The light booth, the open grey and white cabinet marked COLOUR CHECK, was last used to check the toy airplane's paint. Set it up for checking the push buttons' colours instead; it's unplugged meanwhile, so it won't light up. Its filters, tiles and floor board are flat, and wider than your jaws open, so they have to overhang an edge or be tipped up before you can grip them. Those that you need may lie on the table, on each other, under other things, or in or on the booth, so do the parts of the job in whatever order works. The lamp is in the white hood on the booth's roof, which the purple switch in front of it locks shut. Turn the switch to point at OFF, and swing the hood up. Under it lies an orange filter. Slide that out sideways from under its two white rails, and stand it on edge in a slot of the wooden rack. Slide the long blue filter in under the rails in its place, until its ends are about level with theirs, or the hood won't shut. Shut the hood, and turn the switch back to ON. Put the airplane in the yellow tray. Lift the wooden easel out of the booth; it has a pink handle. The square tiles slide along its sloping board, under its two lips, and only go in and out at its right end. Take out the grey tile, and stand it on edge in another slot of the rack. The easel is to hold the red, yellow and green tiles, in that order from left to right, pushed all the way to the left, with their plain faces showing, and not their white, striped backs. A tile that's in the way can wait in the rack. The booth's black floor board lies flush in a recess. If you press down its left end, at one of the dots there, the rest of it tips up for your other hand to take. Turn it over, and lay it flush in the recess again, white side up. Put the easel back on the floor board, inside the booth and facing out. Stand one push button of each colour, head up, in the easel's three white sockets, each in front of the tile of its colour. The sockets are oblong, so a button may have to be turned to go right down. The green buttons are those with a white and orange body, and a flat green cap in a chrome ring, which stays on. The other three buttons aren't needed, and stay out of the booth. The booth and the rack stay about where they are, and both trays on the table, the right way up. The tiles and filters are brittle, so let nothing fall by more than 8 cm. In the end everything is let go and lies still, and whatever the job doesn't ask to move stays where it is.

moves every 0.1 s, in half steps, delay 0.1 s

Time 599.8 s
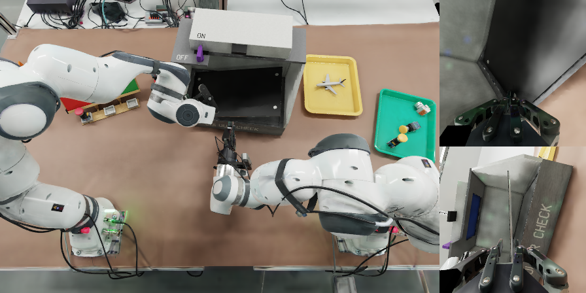C570 R508733360512500599525597497030e564633277 L466743386493582556550552431000e392608316

L495524490490500499500
R497506512 L495524490490500499500
R496510526 L495524490490500499500
R496510540 L495524490490500499500
R500512550 L495524490490500499500
R499514558 L495524490490500499500
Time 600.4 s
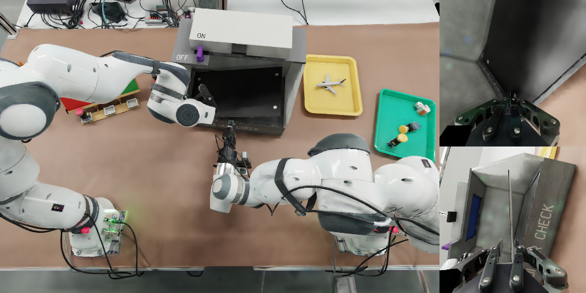C570 R509733363513498599525597498030e564634278 L466743386493582556550552431000e392608316

R497514558 L495524490490500499500
R492512545 L495524490490500499500
R492512539498494500500 L495524490490500499500
R491512535498494500500 L495524490490500499500
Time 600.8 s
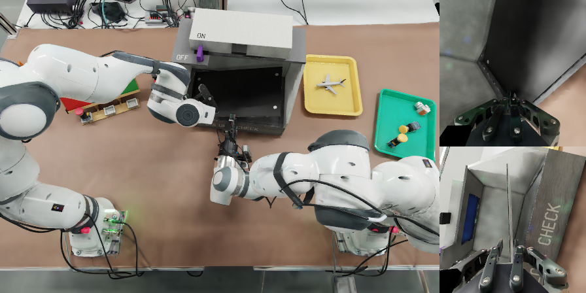C570 R510733369514498599525597498030e564635280 L466743386493582556550552431000e392608316

R489512533498494500500 L495524490490500499500
R490512527498494500500 L495524490490500499500
R490512527498494502500 L495524490490500499500
R490514527498494500500 L495524490490500499500
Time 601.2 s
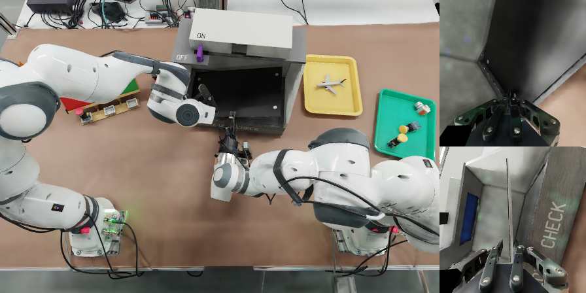C570 R510733372514498599525597499030e564635281 L466743386493582556550552431000e392608316

R491514529498494502500 L495524490490500499500
R491514531496494502500 L495524490490500499500
R492514527496494502500 L495524490490500499500
R490512521498494502500 L495524490490500499500
